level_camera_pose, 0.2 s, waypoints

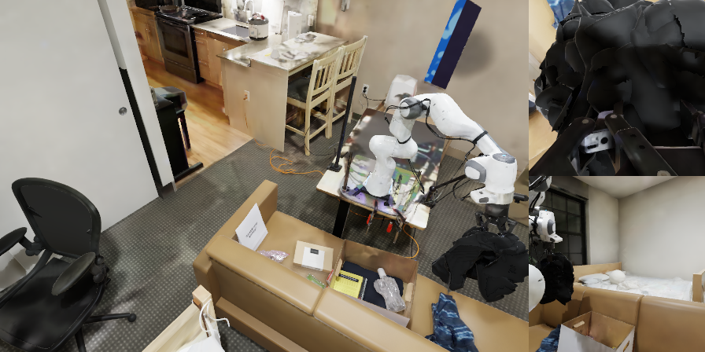R 925 1007 764, 16 93 -34, 50 -38 -78, 52. Camera 1680, 0 66 75, 100 0 0
R731752441516593466550462422052

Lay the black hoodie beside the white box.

R739755434519590462548458423012
